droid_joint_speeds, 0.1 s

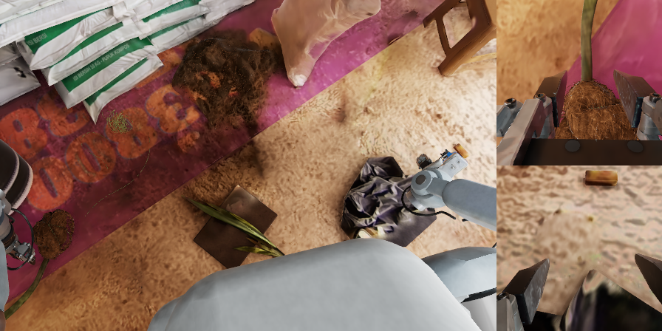R joints -63 18 -27 88 123 27 41, 259 -620 92, 26 -54 -80, -88 -47 3, 77. L joints 57 -36 -20 -65 -134 -47 -88, 258 629 143, -32 18 -93, 52 85 -1, 42. Camera 110 21 1199, 25 -6 -97, -23 -97 0

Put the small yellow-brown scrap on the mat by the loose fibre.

[0.10, 0.07, 0.14, -0.37, 0.26, -0.15, -0.06, 0.23, 0.00, 0.00, 0.00, 0.00, 0.00, 0.00, 0.00, 0.59]
